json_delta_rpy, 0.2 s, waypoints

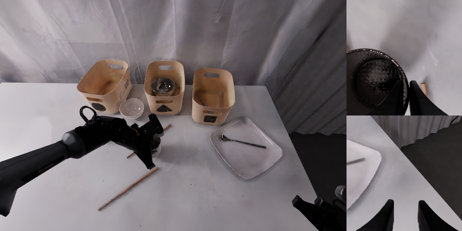R 155 -409 204, 62 -46 -63, -58 -81 2, 25. L 339 30 103, 19 -36 -91, -89 -45 0, 6. Camera 86 -47 638, 61 1 -80, 2 -100 0

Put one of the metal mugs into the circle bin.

{"right": {"position": {"x": -0.1, "y": 0.0, "z": 0.2}}, "left": {"position": {"x": 1.9, "y": 1.2, "z": 4.0}, "rotation": {"roll": 0.3, "pitch": -0.3, "yaw": 0.3}, "grip": 0.00}}
